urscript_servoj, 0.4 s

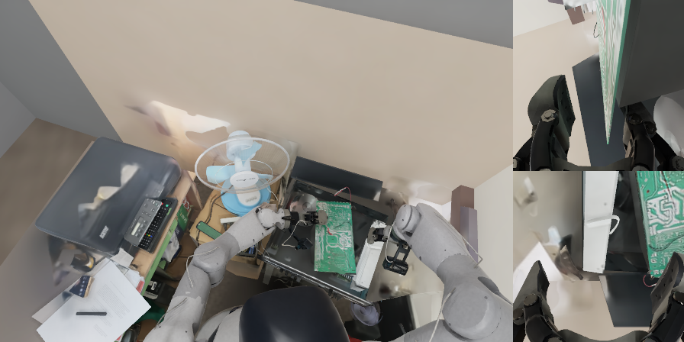R joints 64 -64 -99 -100 -110 -12 -50, 386 -394 239, 1 1 -100, 26 97 1, 108. L joints 32 -97 5 -31 122 30 32, 495 -201 142, 13 -98 -16, 19 18 -97, 48. Camera 66 57 1293, 48 2 -88, 7 -100 2
servoj([1.1194, -1.1206, -1.7202, -1.7535, -1.9143, -0.2117, -0.8667]) # right
rq_move(36) # right
servoj([0.5526, -1.6859, 0.0901, -0.5424, 2.1363, 0.5228, 0.5609]) # left
rq_move(158) # left

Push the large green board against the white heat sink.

servoj([1.0778, -1.1563, -1.6607, -1.7618, -1.8970, -0.2477, -0.8200]) # right
rq_move(32) # right
servoj([0.5331, -1.4994, 0.1037, -0.7839, 2.1566, 0.4952, 0.5028]) # left
rq_move(154) # left
